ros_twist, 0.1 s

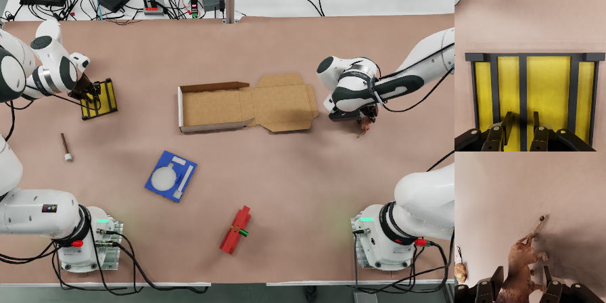R 409 -550 35, -28 -67 -68, 27 63 -73, 54. L 536 614 13, 0 -1 -100, 31 -95 1, 30. Camera -91 14 1037, 34 1 -94, 0 -100 -1

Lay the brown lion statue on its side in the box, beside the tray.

right_twist: {linear: {x: 0.005, y: 0.012, z: -0.017}, angular: {x: 0.04, y: -0.04, z: -0.03}}
right_gripper: {position: 0.050}
left_twist: {linear: {x: 0.000, y: 0.000, z: 0.000}, angular: {x: 0.00, y: 0.00, z: 0.00}}
left_gripper: {position: 0.027}
